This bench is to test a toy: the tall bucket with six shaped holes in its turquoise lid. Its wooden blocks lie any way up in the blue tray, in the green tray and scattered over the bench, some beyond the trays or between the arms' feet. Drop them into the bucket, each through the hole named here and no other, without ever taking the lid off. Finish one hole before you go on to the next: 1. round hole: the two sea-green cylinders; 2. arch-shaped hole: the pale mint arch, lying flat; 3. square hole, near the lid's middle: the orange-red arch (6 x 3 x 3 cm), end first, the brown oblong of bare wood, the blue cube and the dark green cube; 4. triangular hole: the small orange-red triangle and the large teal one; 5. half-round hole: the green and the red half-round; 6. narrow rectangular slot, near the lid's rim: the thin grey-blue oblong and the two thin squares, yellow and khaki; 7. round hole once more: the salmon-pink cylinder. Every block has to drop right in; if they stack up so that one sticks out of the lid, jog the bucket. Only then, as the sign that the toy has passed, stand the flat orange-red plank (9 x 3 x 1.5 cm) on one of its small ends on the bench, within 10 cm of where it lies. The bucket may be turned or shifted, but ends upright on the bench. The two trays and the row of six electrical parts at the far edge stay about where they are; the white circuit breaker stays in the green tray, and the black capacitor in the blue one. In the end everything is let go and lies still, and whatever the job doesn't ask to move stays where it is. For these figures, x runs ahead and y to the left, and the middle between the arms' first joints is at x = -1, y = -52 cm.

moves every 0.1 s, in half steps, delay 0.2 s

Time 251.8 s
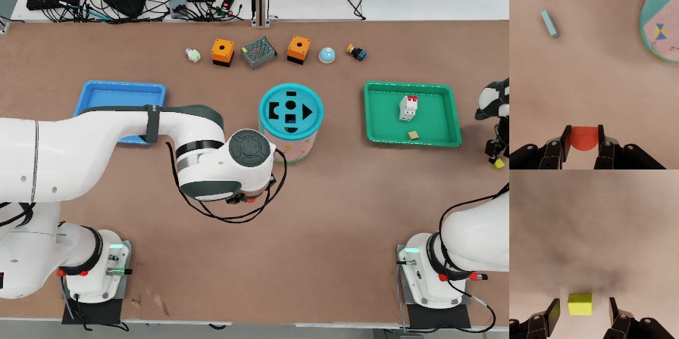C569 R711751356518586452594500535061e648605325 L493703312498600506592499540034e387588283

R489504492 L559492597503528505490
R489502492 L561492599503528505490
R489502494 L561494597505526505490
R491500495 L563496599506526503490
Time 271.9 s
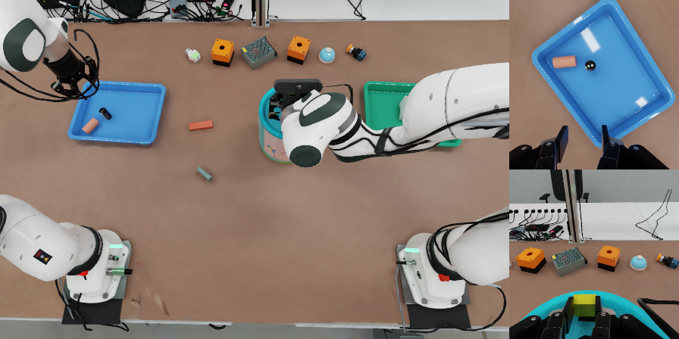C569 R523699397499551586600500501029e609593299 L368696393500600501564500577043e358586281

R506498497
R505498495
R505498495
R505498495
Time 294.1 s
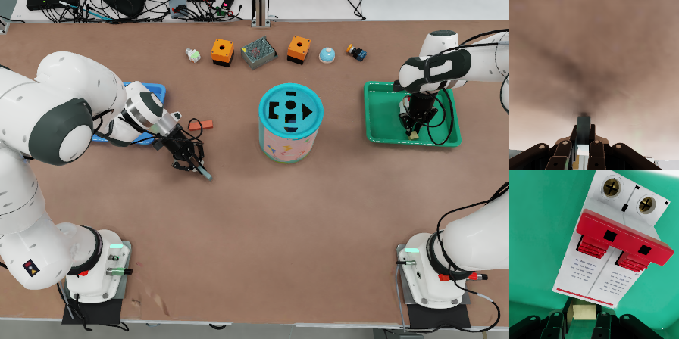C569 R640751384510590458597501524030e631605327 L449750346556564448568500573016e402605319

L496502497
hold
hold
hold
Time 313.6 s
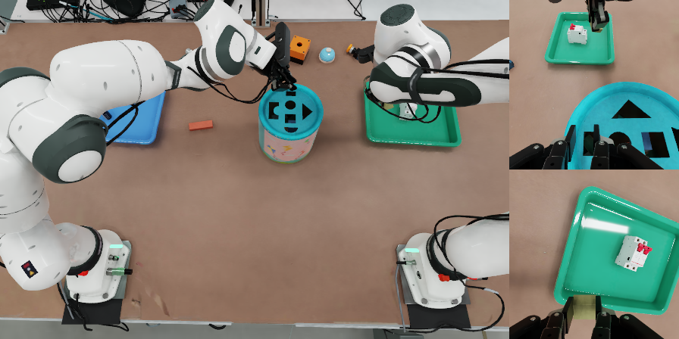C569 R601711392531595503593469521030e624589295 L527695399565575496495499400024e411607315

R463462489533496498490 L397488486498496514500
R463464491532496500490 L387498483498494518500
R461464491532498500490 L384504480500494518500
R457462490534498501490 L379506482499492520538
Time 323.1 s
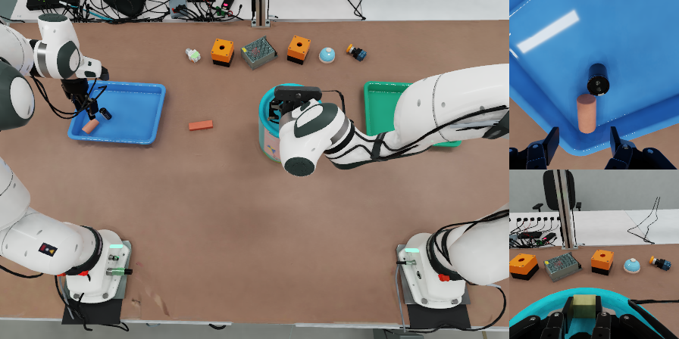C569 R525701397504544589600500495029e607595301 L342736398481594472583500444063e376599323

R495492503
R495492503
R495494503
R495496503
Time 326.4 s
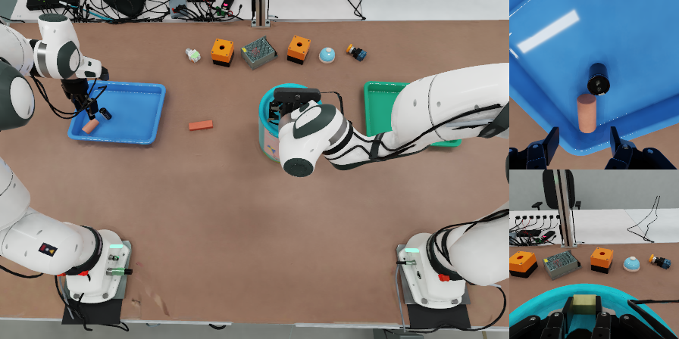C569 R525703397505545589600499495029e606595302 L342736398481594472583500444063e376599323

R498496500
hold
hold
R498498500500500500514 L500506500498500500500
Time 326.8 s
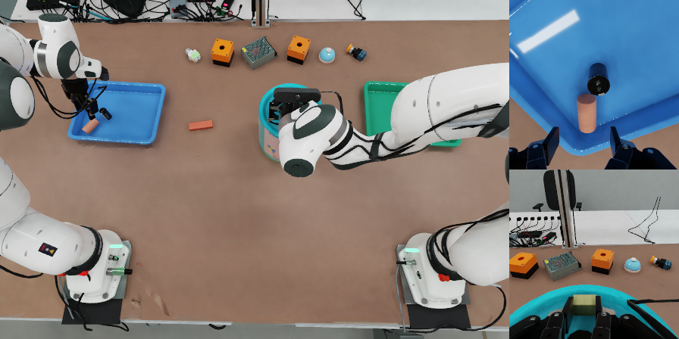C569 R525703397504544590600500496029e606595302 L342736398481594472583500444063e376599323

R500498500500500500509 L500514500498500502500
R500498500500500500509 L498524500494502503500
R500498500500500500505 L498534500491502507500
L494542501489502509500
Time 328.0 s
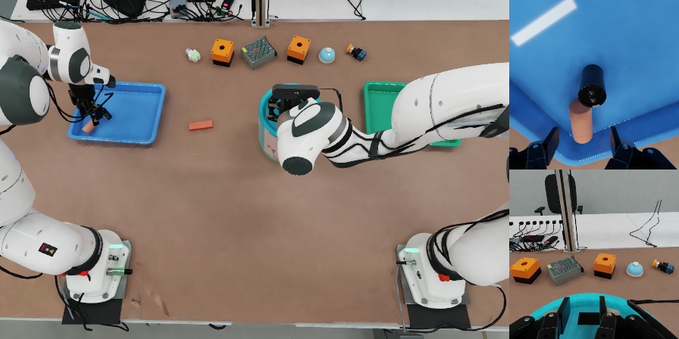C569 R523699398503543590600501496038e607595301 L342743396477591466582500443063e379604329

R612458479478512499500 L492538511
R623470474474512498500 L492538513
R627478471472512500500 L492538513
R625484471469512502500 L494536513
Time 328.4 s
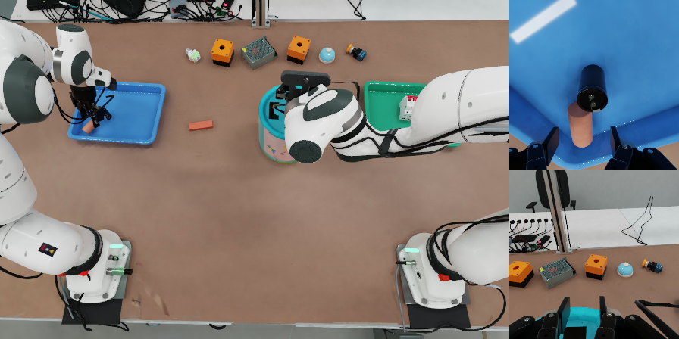C569 R531692399507549587600501491038e612591294 L341746395476590465582500443063e379605331

R621484470469514504500 L494534513
R619486472469514504500 L496530514
R615488471469514506500 L496526516
R613490471469514508500 L496522516
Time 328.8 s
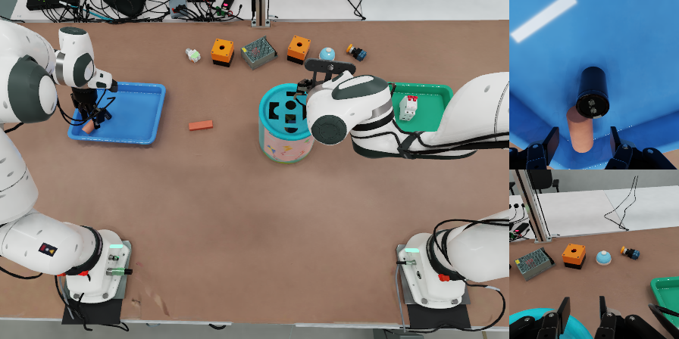C569 R547690398513561578599500484038e619588285 L341748395475590465582500442063e380606332

R611490471468514510500 L496522516
R609490470468514510500 L496520512
R607490472468514512500 L499516508
R605492472468514514500 L501510506500498498460
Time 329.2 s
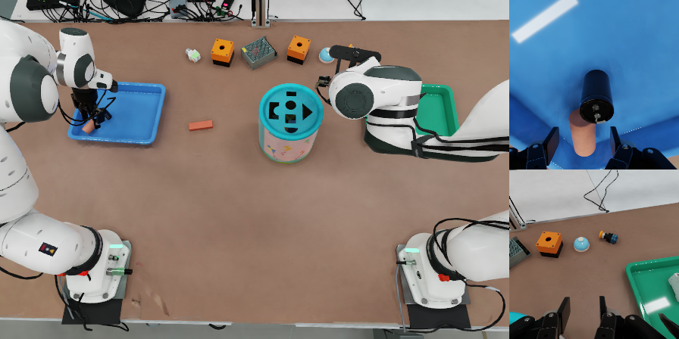C569 R563689396518573565597498475038e624586278 L340749396475590465582501442063e380607333

R603492472468514516500 L504504503500498498460
R599494471468516516500 L504498501500500498460
R597494469470516516500 L502496498500500498460
R593496466470518516500 L502494498500500498470
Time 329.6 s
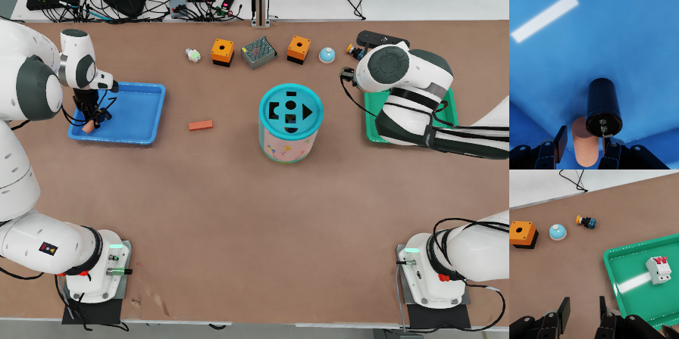C569 R576689396519583552595498468038e628586274 L340751397476590465583501444045e380609335

R591496466469518518500 L501494496500500498470
R589496466469518518500 L501494496500502498470
R587496467471518520500 L501494496
R585494471471518520500 L501494496
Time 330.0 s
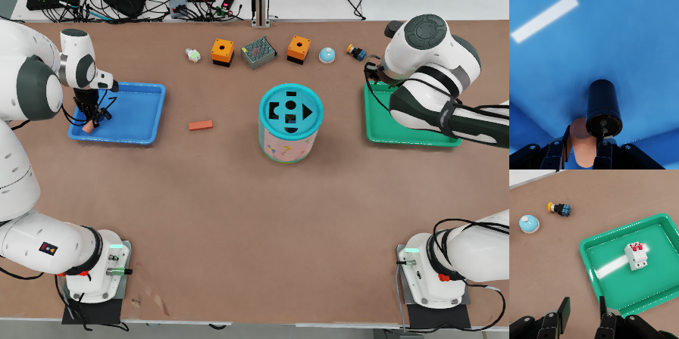C569 R594690394518592534590498457038e632586272 L340751397476591465583501444030e380609335

R582492477473518523500 L501494496
R581492481475520523500 L501490496
R583492483477520523500 L501486496
R583496485479520521500 L501476496
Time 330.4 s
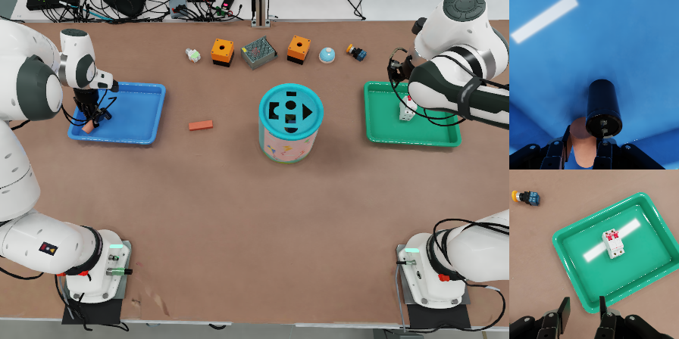C569 R609691391514597519585498448038e636586272 L340751397476591465583500444030e380609335

R578498488481520522500 L501470494
R551498493485514518500 L499472490
R541502495488512516500 L498464488
R533506498490512515500 L496460485
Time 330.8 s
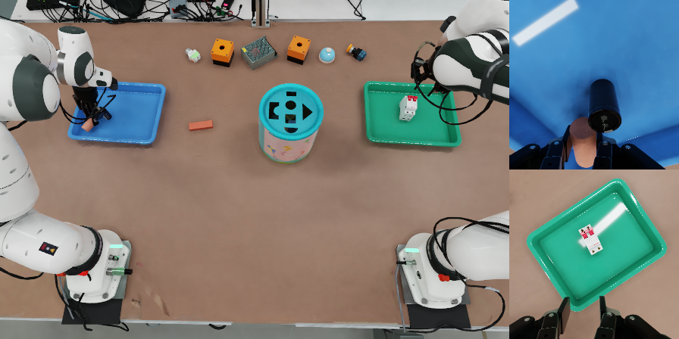C569 R623692389508599507579498439038e638586272 L341749398477591467583500444030e379608333

R528508502492510513500 L496462485
R526508504492508513500 L496460485
R520508505494506511500 L494462485
R513506506494504511500 L494464485497502506490
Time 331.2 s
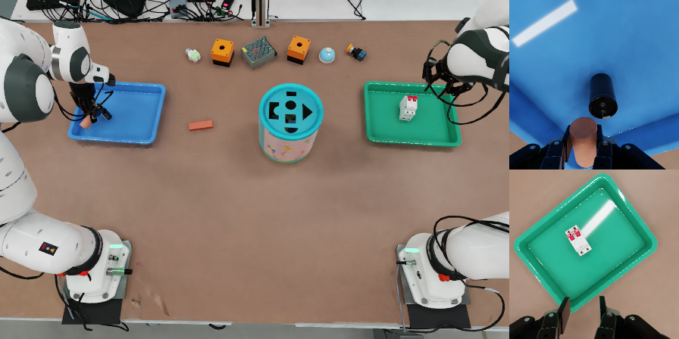C569 R629693387505600503575498434038e638586273 L341745398478592467583499444030e378606331

R509504505497504510500 L492466485497502506490
R505502507497504510500 L492472483495502507490
R505504507497502510500 L490480483495504507490
R505508507497502510500 L490486485495504507490
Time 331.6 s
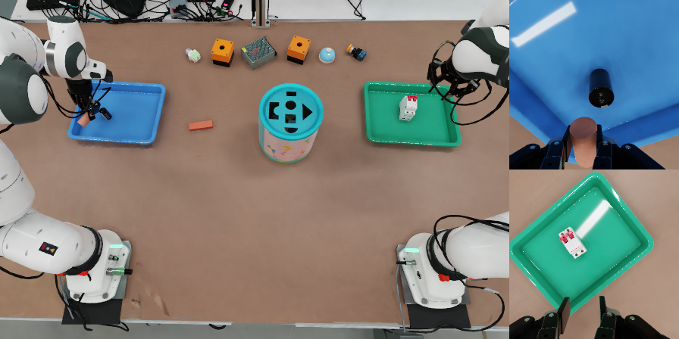C569 R633694387504600501573498432038e639586274 L342740399480592467584498445030e377604329

R505510507499502508500 L490490486497504508490
R503508506499502508500 L490492486497504508490
R499506508499502508500 L490492486497504508490
R497502508501500508500 L494492487497504508490
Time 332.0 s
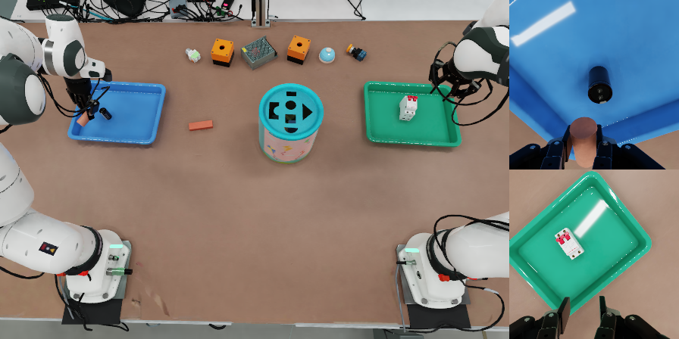C569 R634695387503600500572497431038e638586274 L341739398480592466584498445030e377603328

R495500509501500508500 L497492492
R495500509501500508500 L501494496
R495500509501500508500
R497500510501500506500
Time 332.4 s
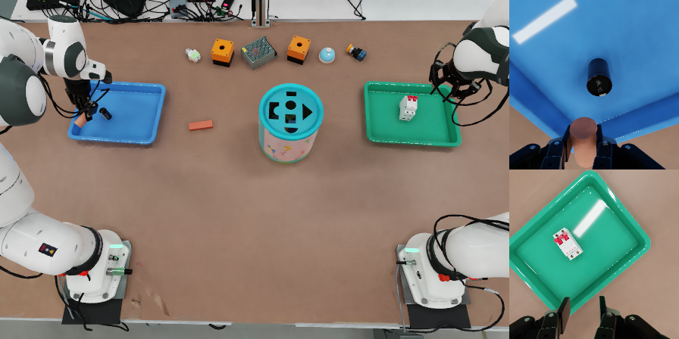C569 R635696387503600499572497430038e638586275 L340738397476591466582500443030e378603327

R499500510
R497500506
R497500504
hold
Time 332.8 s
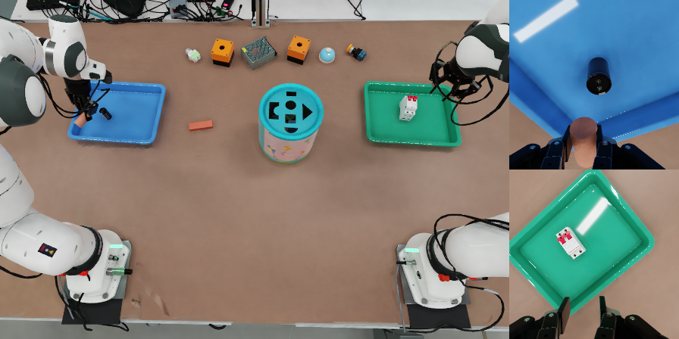C569 R635696388500600500572500430038e638586275 L340738396476591466582500443030e378602327

hold
hold
hold
hold
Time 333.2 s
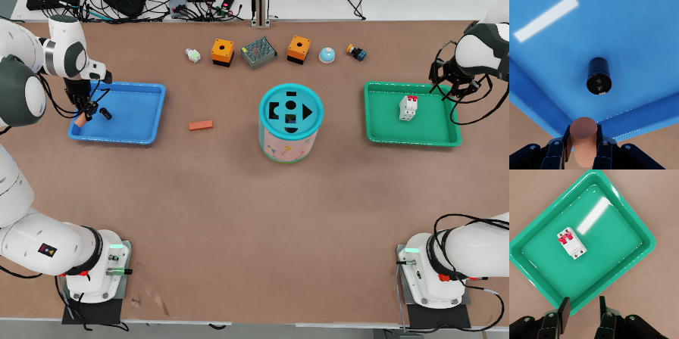C569 R634696388500600500572500430038e638586276 L340738396476591466582500443030e378602327

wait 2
L504490501
L510478501
L540456499505508497490
L569434499511514495490
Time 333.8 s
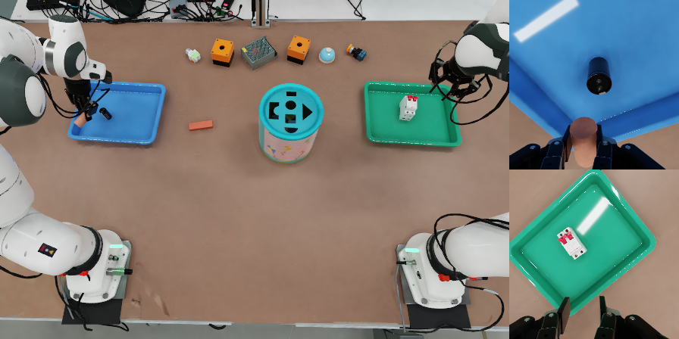C569 R634696388500600500572500430038e638586276 L340738396476591465582501443030e378602326

L591428496515518492490
L601432487515520490490
L595440483516518488490
L591450484516518486490
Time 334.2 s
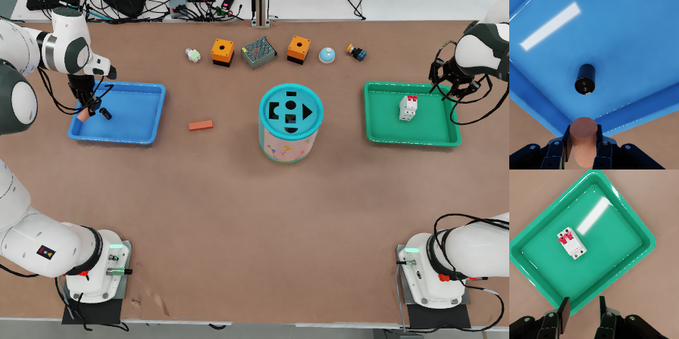C569 R634696388500600500572500430038e638586276 L349730398474592471578502438030e378598320

L588456488518518486490
L586462492520520487490
L590462494520520485490
L594462495520520485490
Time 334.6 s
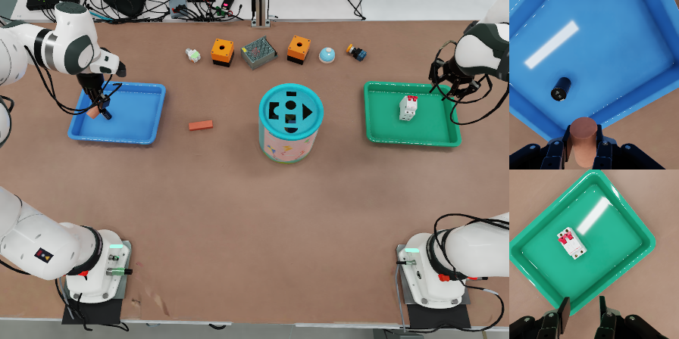C569 R634696388500600500572500430038e638586276 L362722396477595480572503431030e375592309

L592462494520520485490
L591462496521520483490
L594462495521520481490
L591462496521520481490
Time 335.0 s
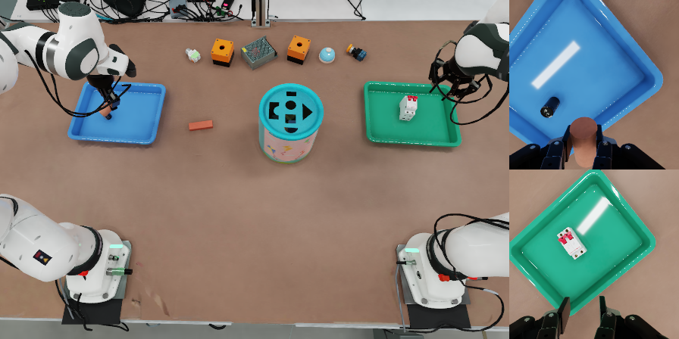C569 R634696388500600500572500430038e638586276 L375717395482598490565504424030e372589300

L594462495519520478490
L598462495519520476490
L598464495517520476490
L602464494516522474490
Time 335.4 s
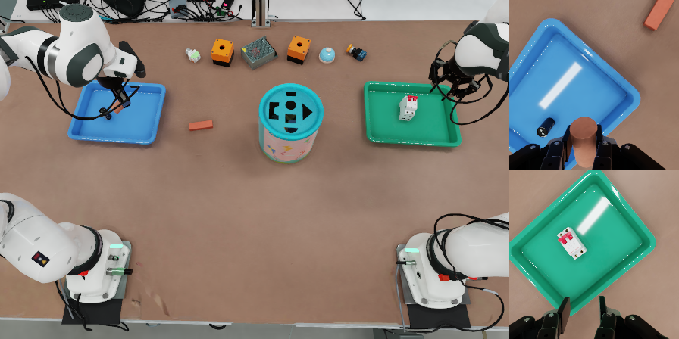C569 R634696388500600500572500430038e638586276 L388712395489599501558507419030e369587293

L604464494516522472490
L602464494514522470490
L602464494514520470490
L602464494514520470490
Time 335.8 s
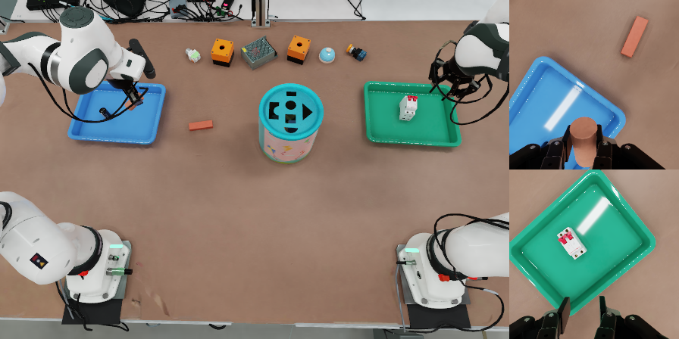C569 R634696388500600500572500430038e638586276 L402707394499600510551509414030e366586287

L600464495514520470490
L602464496514520470490
L602464496512520469490
L600464495512518469490
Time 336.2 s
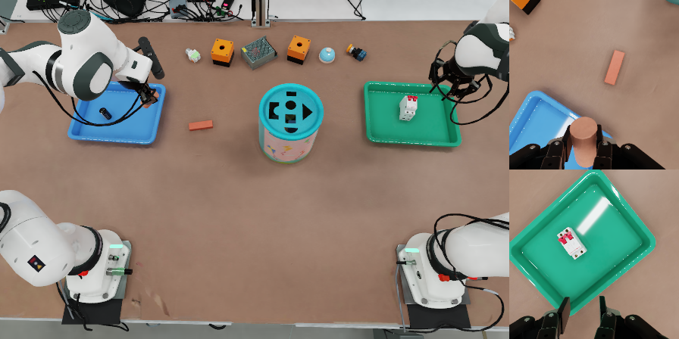C569 R634696388500600500572500430038e638586276 L416703393513598516543509410030e364586285

L599464497512518469490
L597464499512518469490
L593464501510516469490
L593466501510516469490
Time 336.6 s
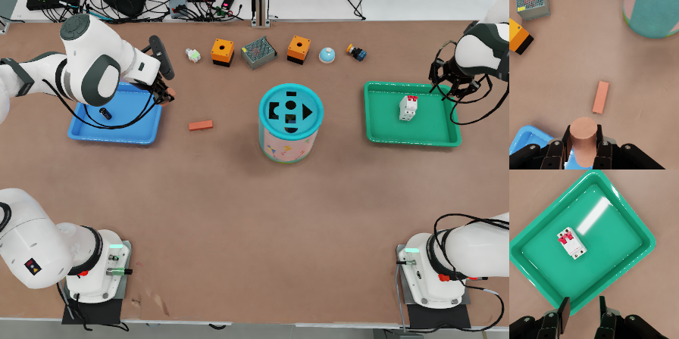C569 R634696388500600500572500430038e638586276 L431698392527594519536509407030e364586284

L594464503510516469490e515500510
L594466507510516469490e520500513
L595466511510514471490
L599468515510512471490
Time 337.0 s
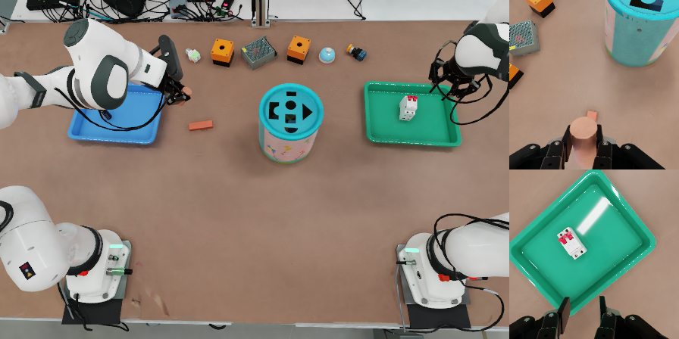C569 R634696388500600500572500430038e638586276 L445694390542588519529507405030e364586285

L598472519510512473490
L599478526509512475490
L601482530509510477490
L599482532507508477490
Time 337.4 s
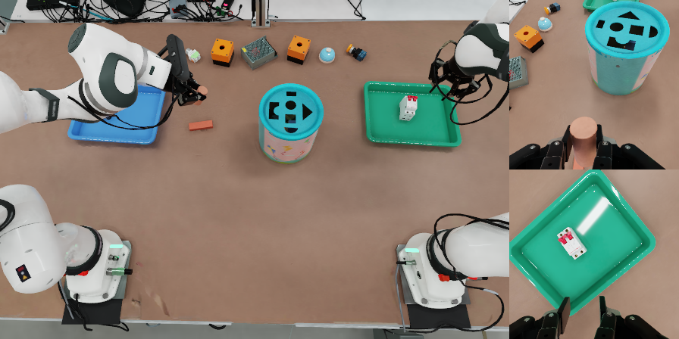C569 R634696388500600500572500430038e638586276 L459689387557580517522505403030e366586286

L603484530507508477490
L605486528507510477490
L603486528505510478490
L605488528505510478490
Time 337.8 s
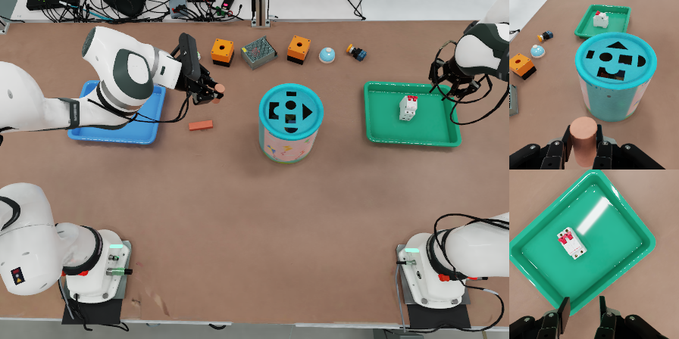C569 R634696388500600500572500430038e638586276 L473686386568572515517504402030e371586289

L607488529505510478490
L605490528505508478490
L607494529505508478490
L609496527505508478490
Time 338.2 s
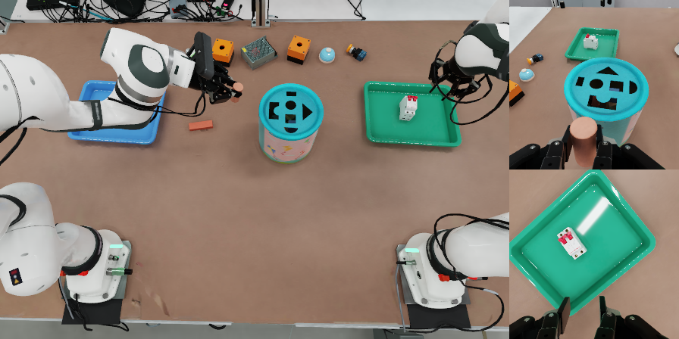C569 R634696388500600500572500430038e638586276 L487683385577563510511502401030e379587292

L609498527505506478490
L611504527505506480490
L614510526505506480490
L599512526504504484490
